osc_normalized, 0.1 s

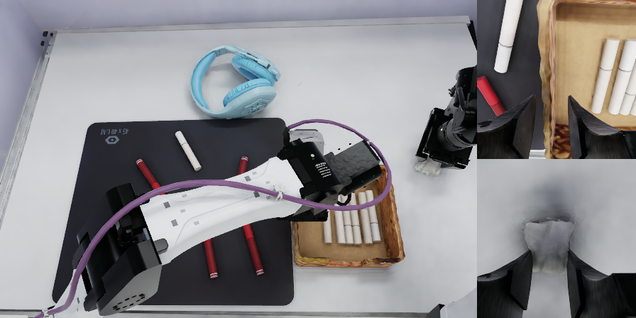R 367 -392 19, 36 -17 -92, -37 -93 3, 37. L 239 -93 61, 39 2 -92, 1 -100 -2, 33. Camera 10 -17 737, 44 5 -89, 2 -100 -4

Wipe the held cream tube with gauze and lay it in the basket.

[0.000, 0.000, 0.000, 0.000, 0.000, 0.000, 1.00, -0.001, 0.001, -0.002, 0.000, 0.000, 0.000, 0.29]
